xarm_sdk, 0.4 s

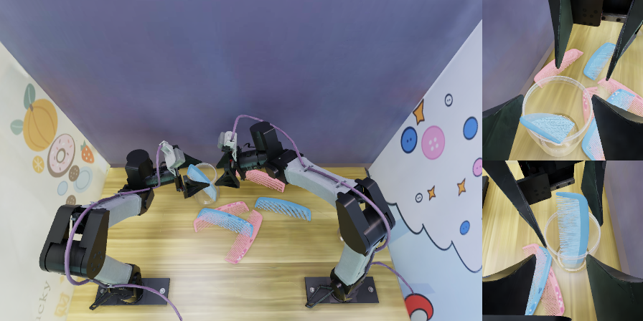R 308 59 181, 1 94 -34, 100 -3 -8, 62. L 323 112 163, 33 -94 -9, -94 -33 1, 85. Camera -143 2 951, 55 -1 -84, -1 -100 1
right.set_servo_cartesian([307.7, 58.7, 181.5, -167.2, -69.5, 76.0])
right.set_gripper_position(610)
left.set_servo_cartesian([322.6, 112.1, 163.1, 171.9, -84.9, -62.5])
left.set_gripper_position(828)

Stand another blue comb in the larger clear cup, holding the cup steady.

right.set_servo_cartesian([306.1, 1.1, 168.7, -180.8, -54.0, 80.9])
right.set_gripper_position(671)
left.set_servo_cartesian([324.2, 113.8, 162.4, 171.1, -84.7, -61.1])
left.set_gripper_position(713)
